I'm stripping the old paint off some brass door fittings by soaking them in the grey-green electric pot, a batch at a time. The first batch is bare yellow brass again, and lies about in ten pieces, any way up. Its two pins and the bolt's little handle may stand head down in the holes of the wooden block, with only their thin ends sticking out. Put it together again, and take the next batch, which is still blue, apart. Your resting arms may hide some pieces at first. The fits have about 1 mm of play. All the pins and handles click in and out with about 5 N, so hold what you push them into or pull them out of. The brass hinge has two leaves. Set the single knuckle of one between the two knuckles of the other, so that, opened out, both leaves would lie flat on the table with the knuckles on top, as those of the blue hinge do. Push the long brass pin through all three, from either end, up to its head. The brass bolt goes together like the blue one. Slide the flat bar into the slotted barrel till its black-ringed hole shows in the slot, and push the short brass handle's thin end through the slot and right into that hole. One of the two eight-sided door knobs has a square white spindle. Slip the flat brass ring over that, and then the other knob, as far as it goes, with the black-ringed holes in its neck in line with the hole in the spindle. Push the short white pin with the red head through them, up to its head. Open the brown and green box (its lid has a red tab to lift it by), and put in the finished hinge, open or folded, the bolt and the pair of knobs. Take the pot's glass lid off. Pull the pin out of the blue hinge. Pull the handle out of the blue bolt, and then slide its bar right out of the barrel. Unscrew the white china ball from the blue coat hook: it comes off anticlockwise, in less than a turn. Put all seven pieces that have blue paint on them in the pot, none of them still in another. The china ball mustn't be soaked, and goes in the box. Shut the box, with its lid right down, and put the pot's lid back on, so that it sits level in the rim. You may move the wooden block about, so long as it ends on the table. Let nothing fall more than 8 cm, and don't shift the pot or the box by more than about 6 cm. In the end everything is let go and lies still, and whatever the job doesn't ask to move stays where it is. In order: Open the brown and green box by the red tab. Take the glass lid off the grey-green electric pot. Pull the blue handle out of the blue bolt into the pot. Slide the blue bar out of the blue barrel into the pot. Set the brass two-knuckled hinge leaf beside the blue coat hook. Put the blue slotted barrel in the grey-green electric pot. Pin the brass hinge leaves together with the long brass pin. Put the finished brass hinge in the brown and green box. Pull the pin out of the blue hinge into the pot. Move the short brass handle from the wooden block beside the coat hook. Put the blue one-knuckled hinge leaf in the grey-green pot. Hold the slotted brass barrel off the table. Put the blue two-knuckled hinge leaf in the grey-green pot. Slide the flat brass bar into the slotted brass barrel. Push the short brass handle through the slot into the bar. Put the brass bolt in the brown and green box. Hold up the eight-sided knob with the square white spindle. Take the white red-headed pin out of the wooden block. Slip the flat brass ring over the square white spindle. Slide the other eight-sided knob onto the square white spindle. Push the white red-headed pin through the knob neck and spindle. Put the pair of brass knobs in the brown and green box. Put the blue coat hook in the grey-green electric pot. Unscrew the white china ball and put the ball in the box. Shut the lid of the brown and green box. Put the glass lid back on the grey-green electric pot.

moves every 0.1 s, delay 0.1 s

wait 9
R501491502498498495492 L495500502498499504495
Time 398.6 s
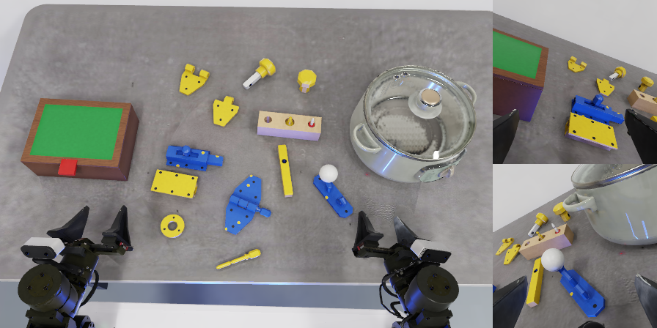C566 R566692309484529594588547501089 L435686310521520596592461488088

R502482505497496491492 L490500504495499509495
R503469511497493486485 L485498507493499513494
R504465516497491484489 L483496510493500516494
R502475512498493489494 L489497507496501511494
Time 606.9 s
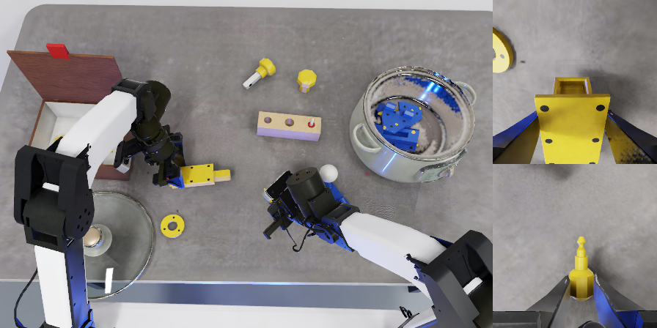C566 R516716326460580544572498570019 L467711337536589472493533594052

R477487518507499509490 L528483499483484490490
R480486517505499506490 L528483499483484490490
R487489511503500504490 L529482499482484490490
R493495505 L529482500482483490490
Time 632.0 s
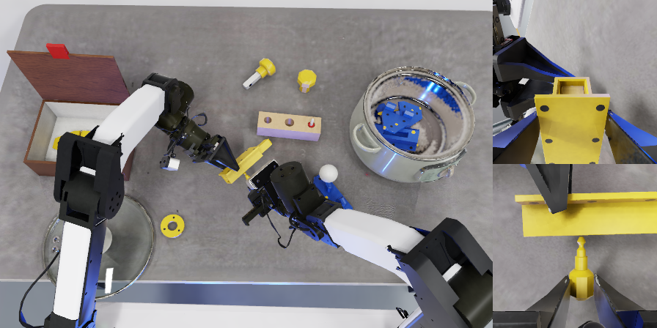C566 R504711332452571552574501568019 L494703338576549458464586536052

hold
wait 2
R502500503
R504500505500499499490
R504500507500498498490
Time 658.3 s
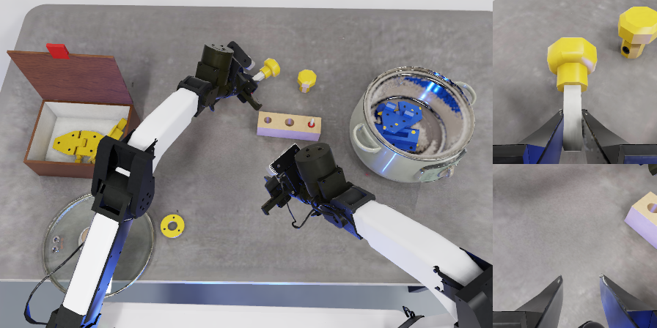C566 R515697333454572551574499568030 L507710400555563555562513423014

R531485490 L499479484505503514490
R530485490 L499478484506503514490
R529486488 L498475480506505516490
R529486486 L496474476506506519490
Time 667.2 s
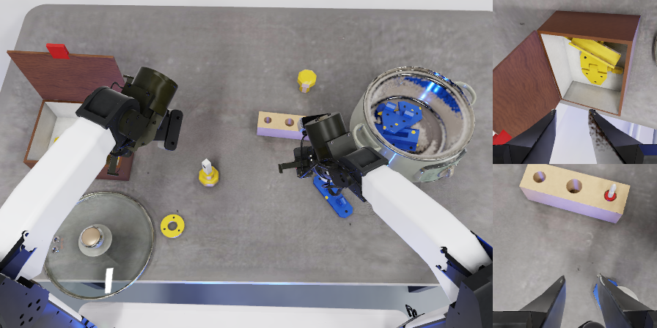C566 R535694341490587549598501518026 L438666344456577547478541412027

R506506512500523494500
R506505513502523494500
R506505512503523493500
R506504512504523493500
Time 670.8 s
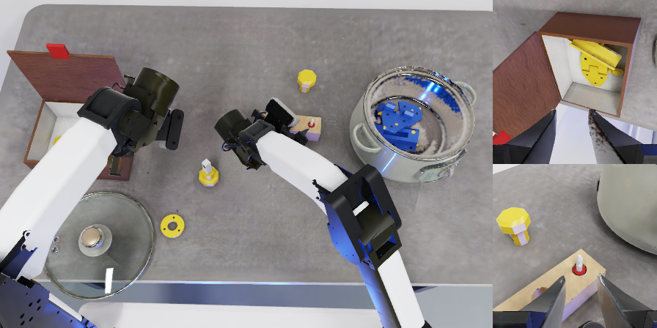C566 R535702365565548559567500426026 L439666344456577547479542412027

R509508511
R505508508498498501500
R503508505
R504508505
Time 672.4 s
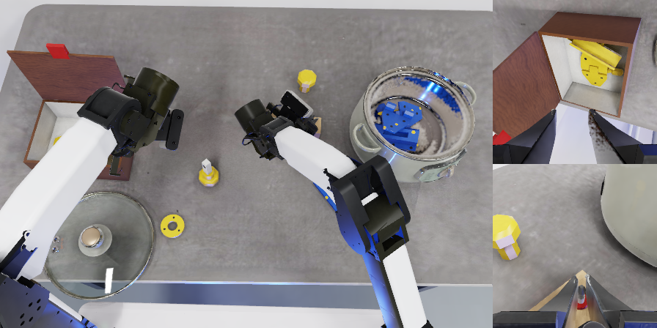C566 R542706372565549558567500426006 L439666344456577547479542412027

R499504499499499501494
R499503499
R499503499
R499503499
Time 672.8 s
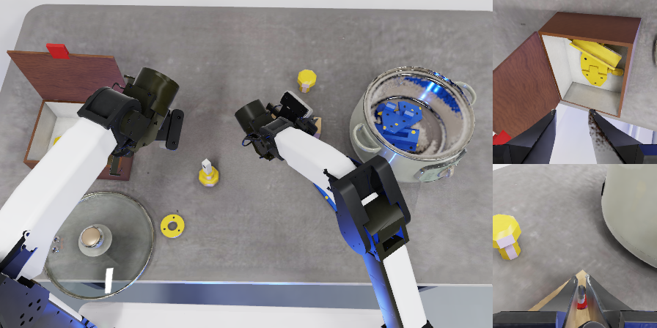C566 R542706372565548559567499426006 L439666344456577547479542412027

R499503499
R499503499
R499503499
R499503499
R499502500
R498502500
R499502500
R499502500
R499502500
R498502500
R499502500
R499497500
R499492500
R499485500
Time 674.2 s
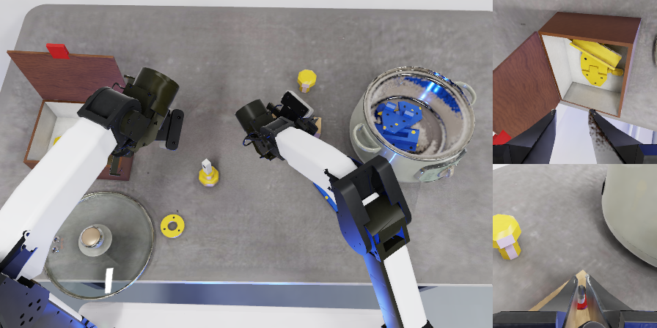C566 R542706372564549559568500426006 L439666344456577547479542412027

R499478499
R500470500
R502463501504502497494
R504463502502502498494
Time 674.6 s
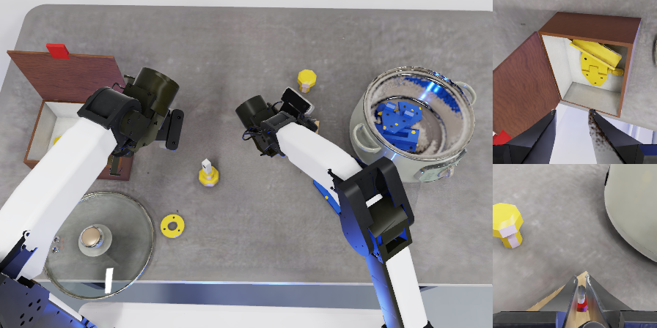C566 R541705370560556556569497428006 L439666344456577547479542412027

R504468501500501500494
R503479498496500503494
R502485496493499505494
R501488493491499506494
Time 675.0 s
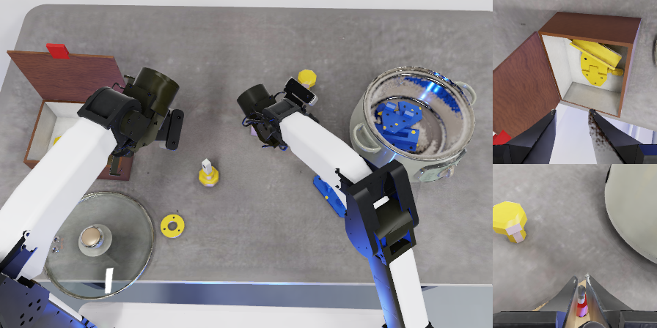C566 R539701369555566551571496430007 L439666344456577547479542412027

R500490491489498507494
R499490489488498507494
R499491487488498508494
R499490484488499508494
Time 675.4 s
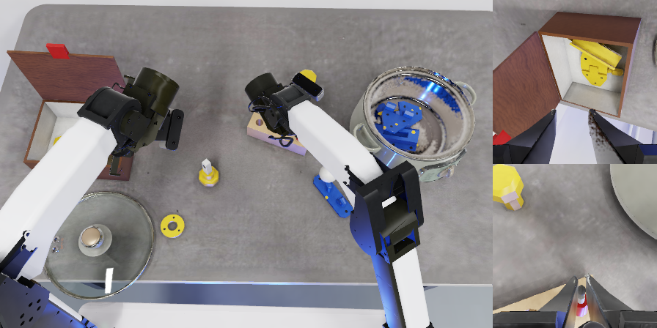C566 R536702365541583538574495433007 L439666344456577547479542412027

R499489483488499508494
R499489482488499508494
R500489483489500507494
R500492485490501507494
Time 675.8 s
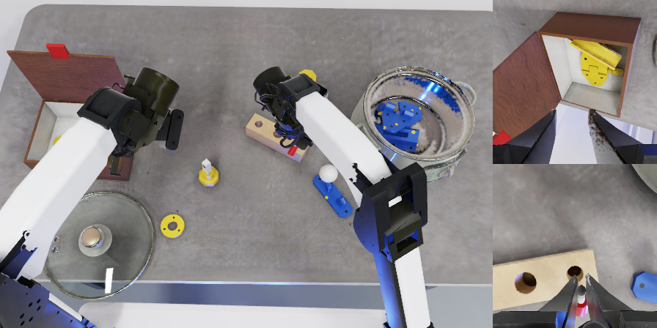C566 R532703356523595519576494435007 L439666344456577547479542412027

R499498486490501507494
R499505486490501507494
R498509487490501507494
R498511486490501508494
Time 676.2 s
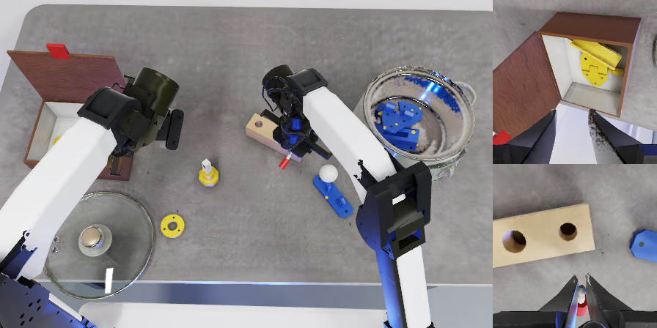C566 R527705348505600499576496435007 L439666344456577547479542412027

R498512485490501508494
R497509486491501508494
R496508487491502508494
R496507488491502508494
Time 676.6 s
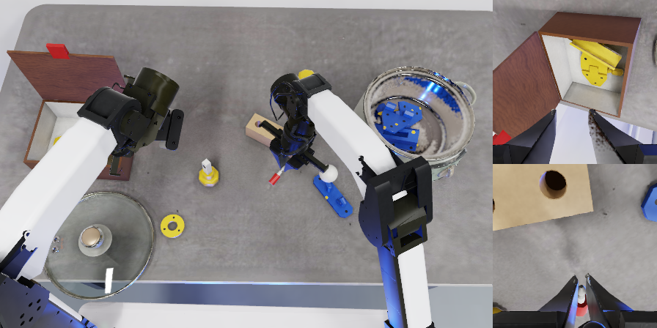C566 R523709340488598483575498434007 L439666344456577547479542412027

R497506488491502508494
R498508490493502507494
R500510493494502505494
R504508499
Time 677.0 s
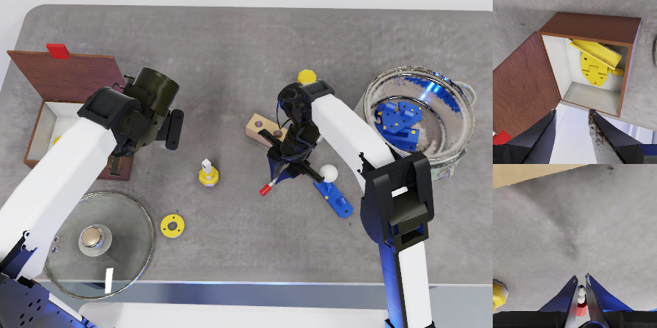C566 R517712333467588466571500430007 L439666344456577547479542412027

R507510503502499497494
R509512504504499495494
R510514505504499495494
R510513506504499494494
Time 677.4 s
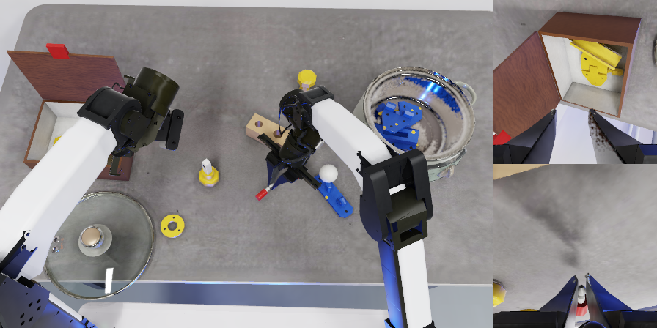C566 R515715331461584463570501429007 L439666344456577547479542412027

R510510506504499494494
R510510505504498494494
R511511505504498493494
R511512506505498493494
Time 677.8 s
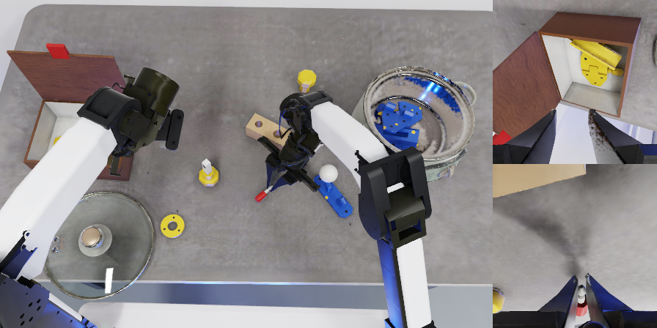C566 R515718331460584462570501428007 L439666344456577547479542412027

R511509506505498493494
R511506507505498493494
R511505506505498493494
R511504506505498493514
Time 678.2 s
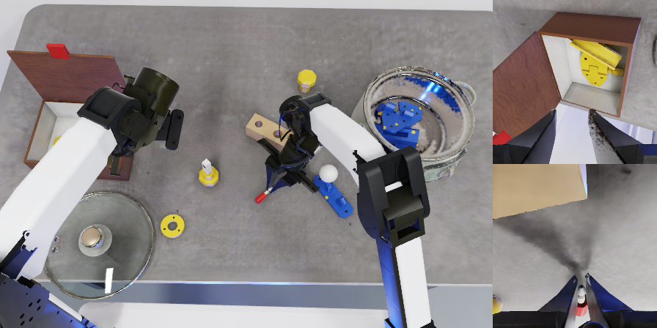C566 R515720331460584462570501428007 L439666344456577547479542412027

R511503506505498493514
R512503506505499493511
R511503506504499493500
R508502505503499495500
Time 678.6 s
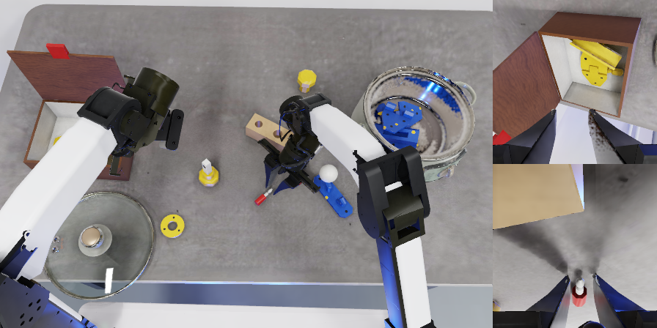C566 R516720331462585463570501429019 L439666344456577547479542412027

R506502503503499496500
R504501502502499497500
R503501501
hold
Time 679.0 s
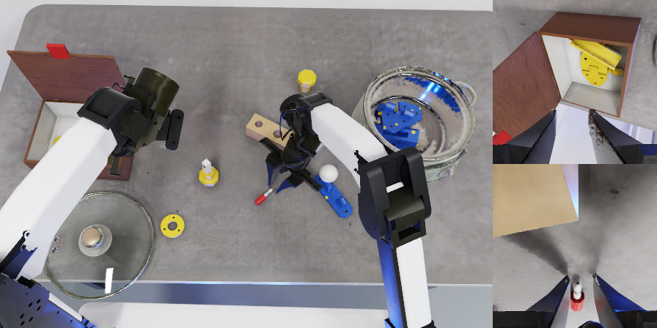C566 R517720332465587465571500429019 L439666344456577547479542412027

hold
hold
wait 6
R504494504 L494492497
R506486506 L488484494
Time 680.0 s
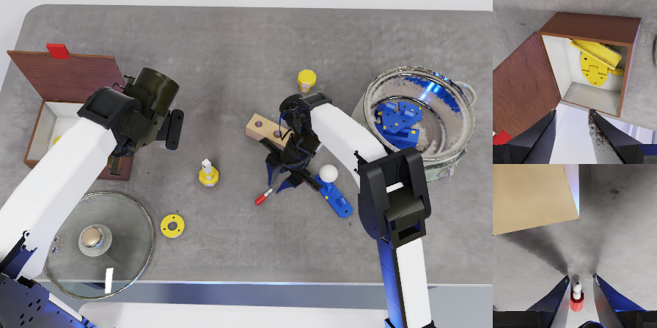C566 R518720332467588466571500430019 L439666343456577547479542412027

R501475507500501502500 L481474490
R495469505500502504500 L477469487
R481463501503504505518 L476468483
R470458499506506506518 L476469480
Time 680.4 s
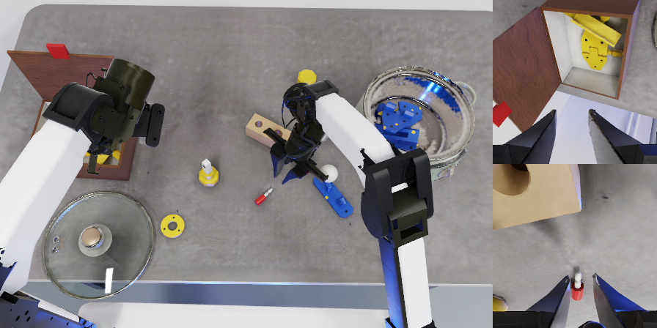C566 R520713336469590468571500429022 L431656340456576548481544412027

R464459495506507507525 L482477483
R465463495506507508516 L488484487
R467467494505507508509 L492489490
R467468491504506508516 L495494494
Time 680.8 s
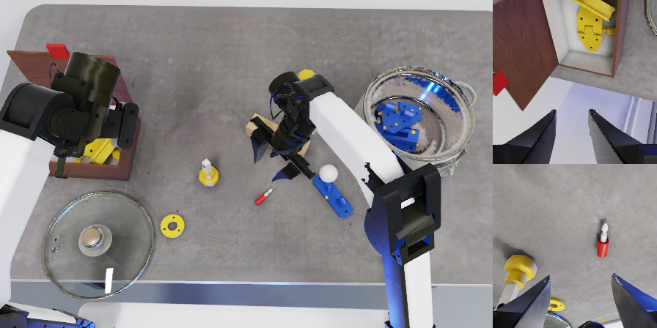C566 R510700335464591480566510426050 L424647335456576547480543412027

R467468488503506509515 L498497497
R470469489502505509509
R467475487500506509506
R462480484498507508505
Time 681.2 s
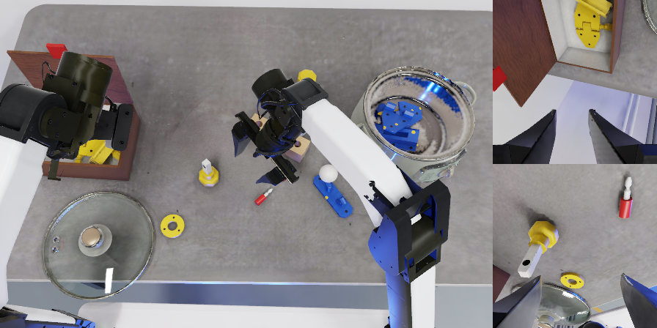C566 R502691332459590487561517423065 L423646334456576547480543412027

R469485486498505507500
R470498486495505505500
R469508486493506504500
R468513484492505503500
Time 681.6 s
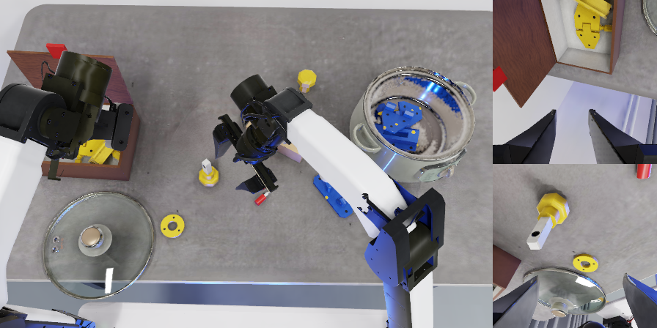C566 R490688328455589490554518418069 L424646333456577547480543412027

R468517482491505503500
R469518482490505502500
R468520480490505502500
R470520479490505502500
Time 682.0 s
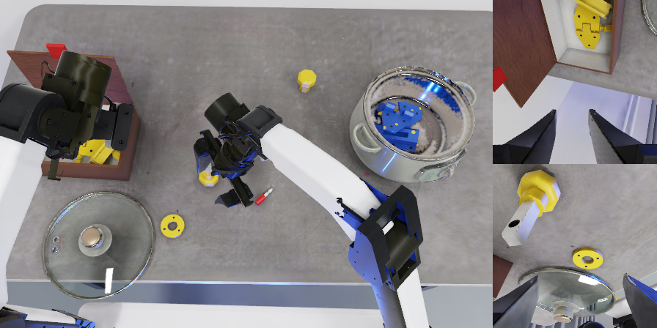C566 R480696322456589486549511414069 L424646333456577547480543412027

R472516482492505502500
R477515483492504502500
R481512485493503502500
R487506489494501503500
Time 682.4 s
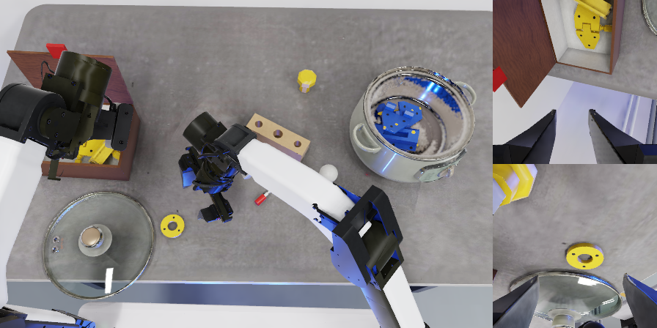C566 R473703318457589483545505411069 L424646333456577547480543412027

R489506490495500503500
R489506491495500503500
R488507490495500503500
R490505490496500502500
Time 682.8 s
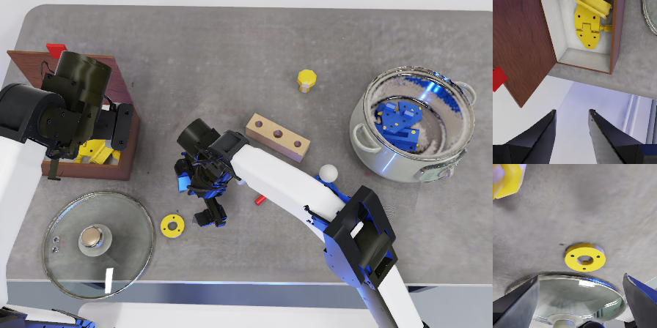C566 R470706316457588482543503410069 L424646333456577547480543412027

R491504490496500503500
R491504490496500503500
R491505491496500503500
R491504492496499503500
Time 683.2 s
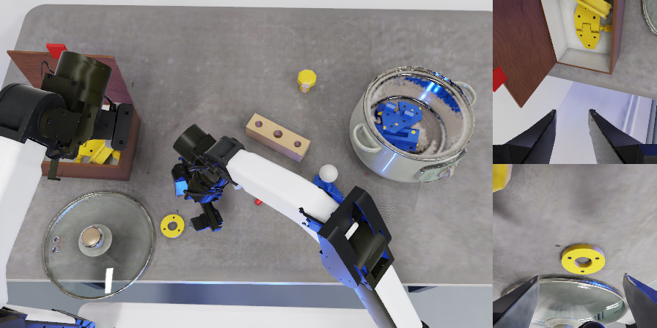C566 R468709315457588482542502409069 L424646333456577547480543412027

R493502493496499502500
R495500493496499502500
R495497494496500503500
R494496495497500503500
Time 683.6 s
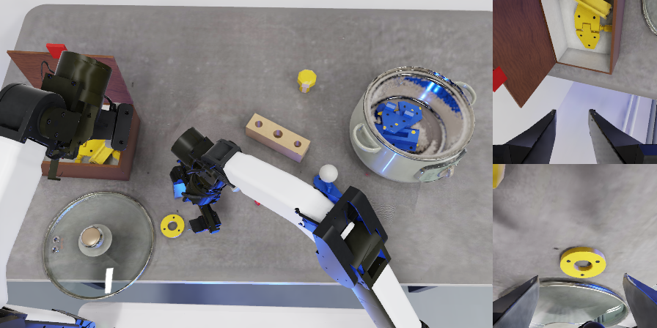C566 R467711314457588481542501409069 L424646333456577547480543412027

R495496495497499503500
R495496494497499503500
R495496495497499503500
R496497497498499502500
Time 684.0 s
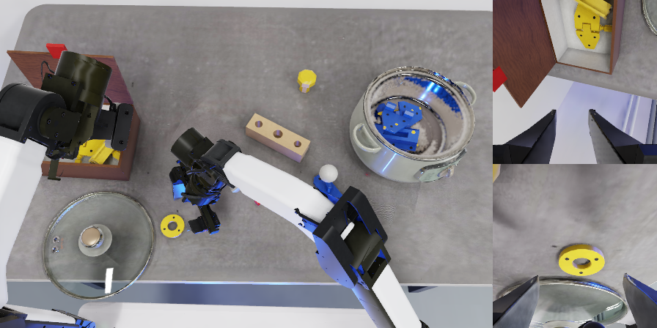C566 R467711314457588480542501409069 L424646333456577547480543412027

R498498499
R500500499
hold
hold
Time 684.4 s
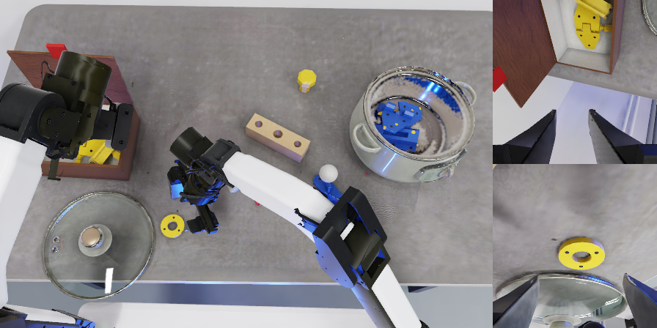C566 R466710313455587479543500410069 L424646333456577547480543412027

R496510497
R492517496
R491521495
R493516496
R494512498
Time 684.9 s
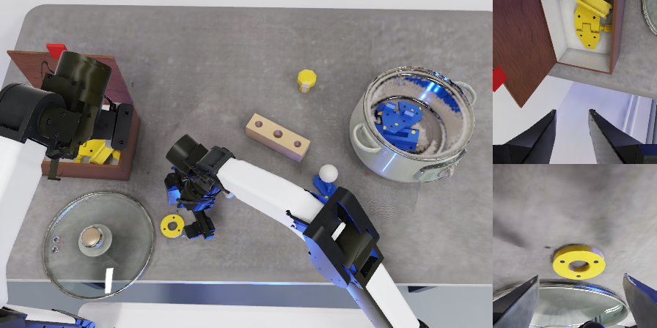C566 R464715311455587478543499410069 L424646333456577547480543412027

R495510499
R497510499
R499507500
R499506500
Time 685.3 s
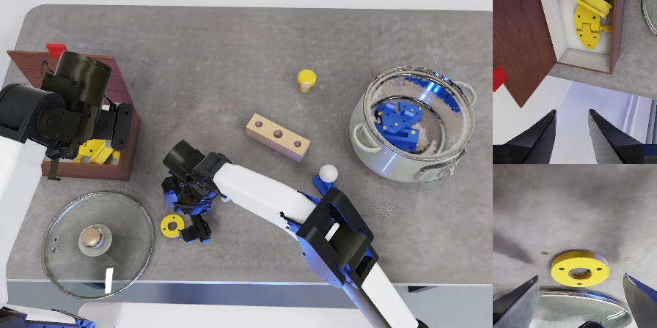C566 R462718311455587478543500410069 L424646333456577547480543412027

R498508499
R497509498
R497509498
R499505500
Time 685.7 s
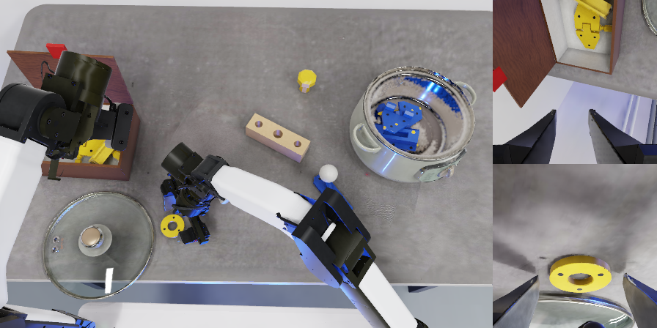C566 R461720310455586478543499410069 L424646333456577547480543412027

R500503501
R501504501500500499460
R501503501500500499460
R501503502501501499460
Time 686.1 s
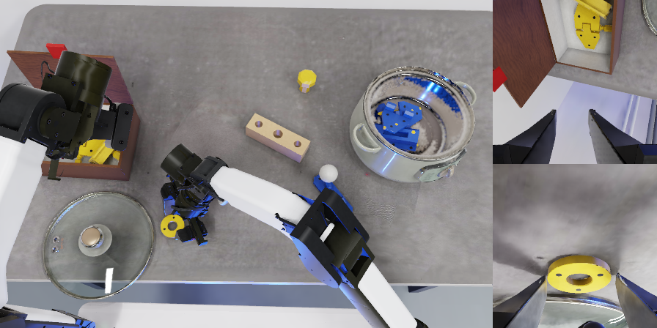C566 R460720310455586477543499410056 L424646333456577547480543412027

R502503502501501499460
R501503502501501499460
R502503502501500499460
R502503502
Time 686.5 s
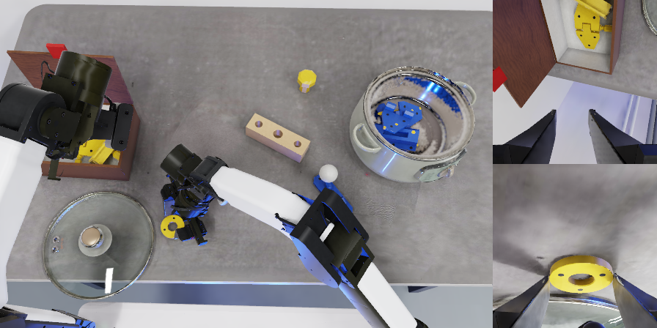C566 R460720310454586477543499410052 L424646333456577547480543412027

R502503502
R502503502
R501503502
R501502502
R501502502
R501502502
R501502502
R501502502
R501502502
R501502502
R501502501
R501502502
R502493504501501499490
R502485505501502499490
R506473514501506500490
R507461519498509501490
R509450528497513504490
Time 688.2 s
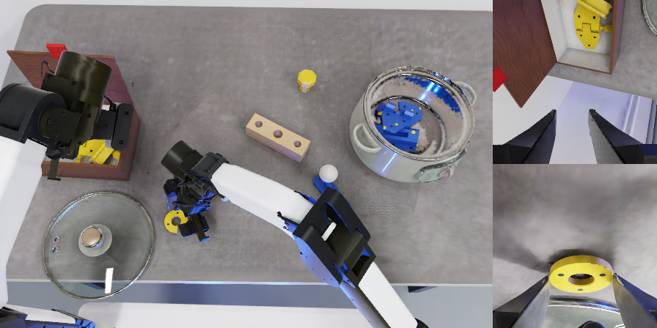C566 R463718314457589482539500408052 L424646333456577547480543412027

R513446532497516505490
R518447532496517504490
R520447531496517504490
R521451527496517505490
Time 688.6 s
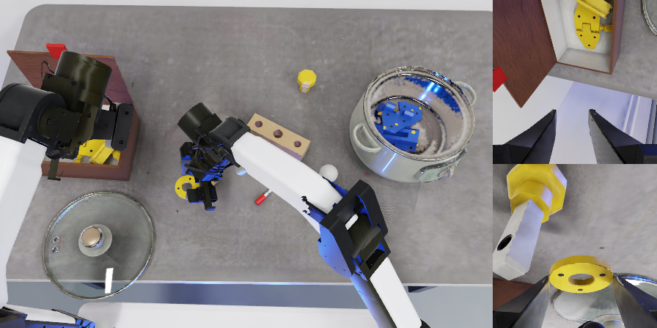C566 R469706327454589492522502402052 L424646333456577547480543412027

R522455523496516505490
R514469513496511505490
R507482505496507505490
R500489498497503505490
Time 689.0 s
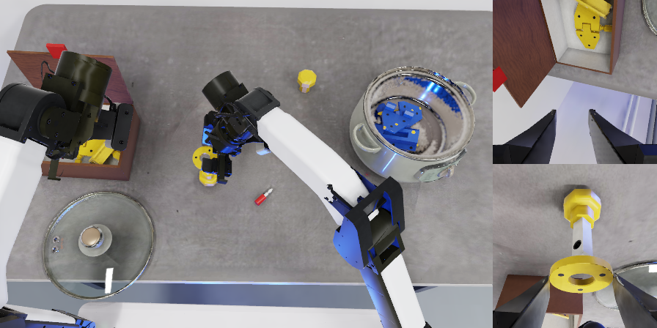C566 R479694340454589501501502400052 L424646333456577547480543412027

R497492495497501505490
R495493495498500506490
R494494494498499506490
R494493494498499506490
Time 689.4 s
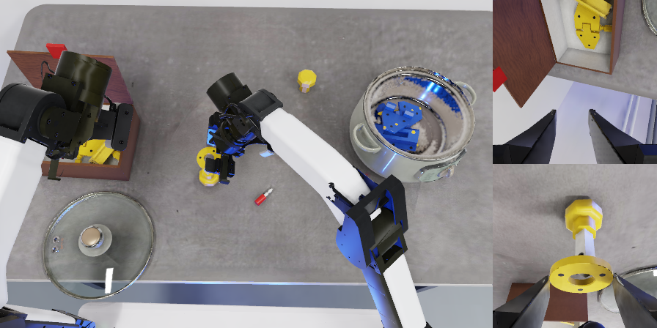C566 R481696340454589502497501400052 L424646333456577547480543412027

R494492494498499506490
R494492493497499505490
R494491493497499504490
R495491493497499504490
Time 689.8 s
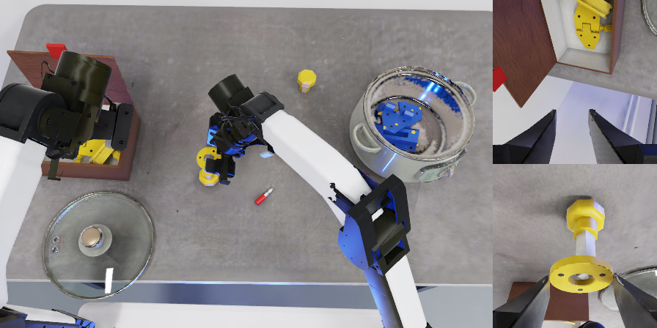C566 R480697341453588503497501400052 L424646333456577547480543412027

R495491493497499504490
R494491493497499504490
R495492493497499504490
R495492494497499504490
R495493495498499503490
R497494497
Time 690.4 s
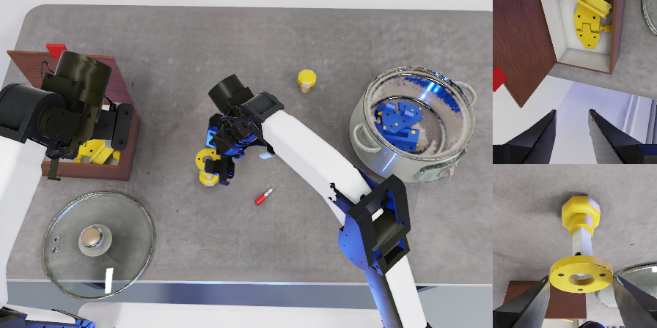C566 R480697339451587500497499400052 L424646333456577547480543412027

R498495499
R499496500
R499498500
hold
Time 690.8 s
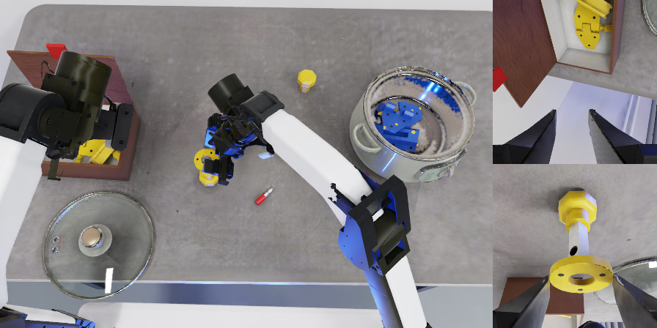C566 R479696339450587500497498400052 L424646333456577547480543412027

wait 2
R500503500
R499506501
R499509501
R500511500
R500511499
